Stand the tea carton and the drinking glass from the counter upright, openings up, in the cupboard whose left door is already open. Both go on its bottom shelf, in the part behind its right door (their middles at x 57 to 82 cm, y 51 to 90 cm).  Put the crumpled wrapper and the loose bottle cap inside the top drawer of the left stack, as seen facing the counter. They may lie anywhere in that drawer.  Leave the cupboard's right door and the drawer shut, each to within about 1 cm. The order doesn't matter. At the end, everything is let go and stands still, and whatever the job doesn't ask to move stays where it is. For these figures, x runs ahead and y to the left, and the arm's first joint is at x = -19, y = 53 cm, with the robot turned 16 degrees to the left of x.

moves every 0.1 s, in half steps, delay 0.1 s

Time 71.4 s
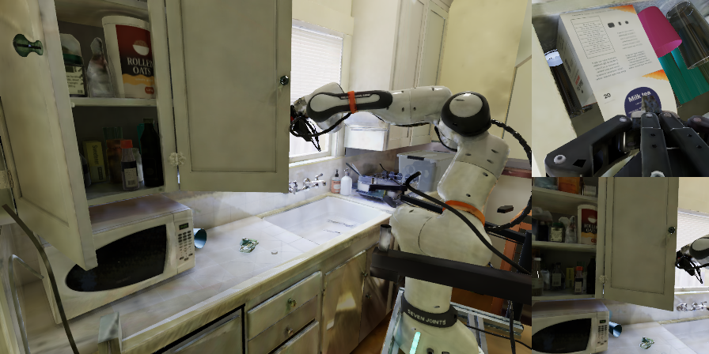C514 R496524535417548529451461422000e641512449

R526496499504502484500
R524506502502500488500
R525502501502500492500
R525498501504500493500
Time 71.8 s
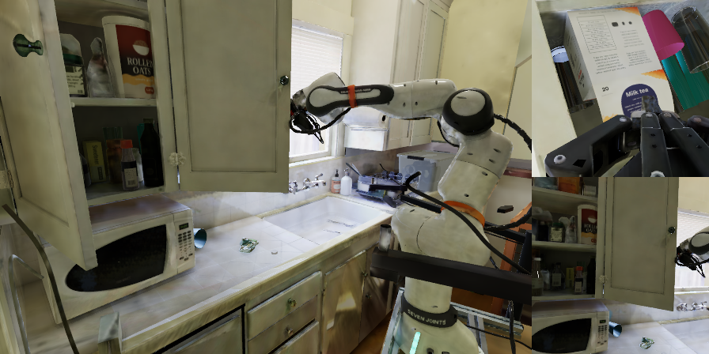C514 R497522534421553531447466422000e639509444

R522496499
R514494492
R508496491
R502498492
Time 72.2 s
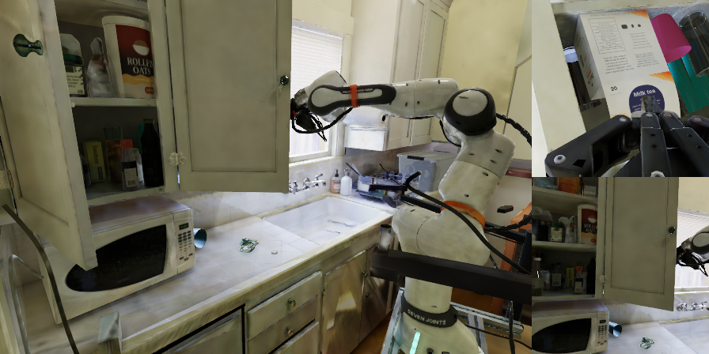C514 R500522535423554533445469422000e640509443

R501500494
R500502496
R498504496
R498504496
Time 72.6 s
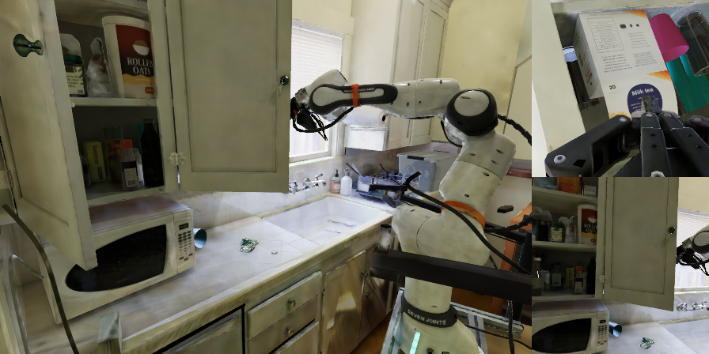C514 R500521535423554532446469422000e641509443

R498504496
hold
hold
hold
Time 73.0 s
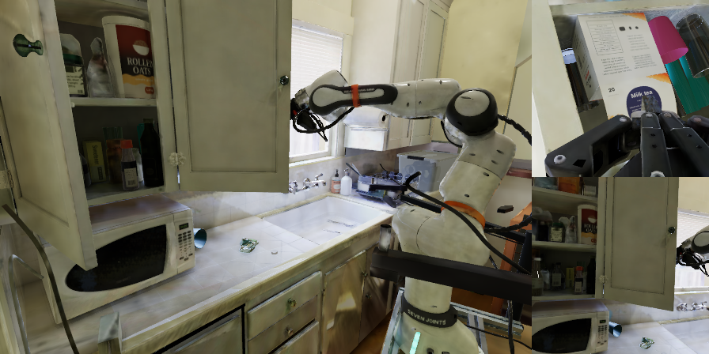C514 R500522534422555532446469422000e642509443

hold
R521484487
R542472471503498499500
R563462458504496498500
R560472463
R564474456502496497500
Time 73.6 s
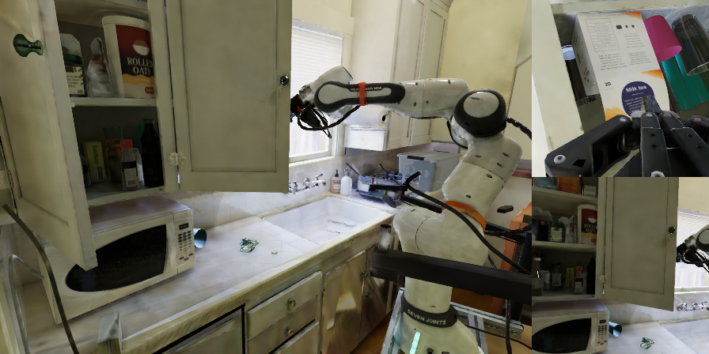C514 R505518531422554532447470421000e645510441

R564478449505498496500
R567476439505498496500
R553484452
R553486447502498497500
